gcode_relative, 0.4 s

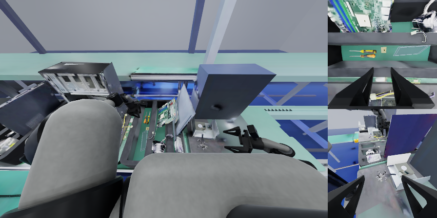R 291 -266 137, 32 88 -34, 94 -34 0, 89. L 512 256 78, 0 -31 -95, -100 1 0, 43. Base. Camera 63 62 603, 70 1 -72, 1 -100 -1

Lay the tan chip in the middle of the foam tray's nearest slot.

M2
